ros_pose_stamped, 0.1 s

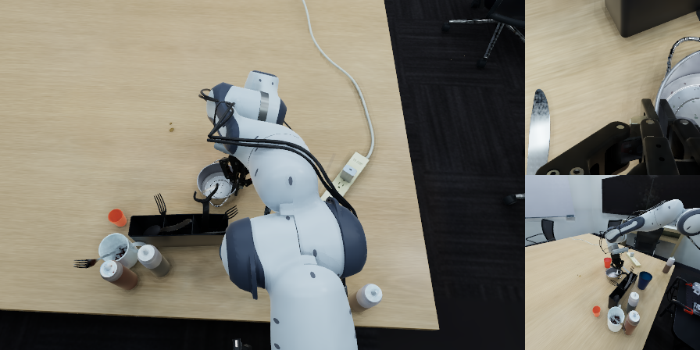R 604 159 46, -57 24 -79, 39 92 0, 8. Camera 171 92 986, 46 -1 -89, 0 -100 1
pose: {position: {x: 0.6040, y: 0.1592, z: 0.0459}, orientation: {x: -0.187, y: -0.927, z: -0.065, w: 0.319}}
gripper: {position: 0.0083}

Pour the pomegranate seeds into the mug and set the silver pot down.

gripper: {position: 0.0003}
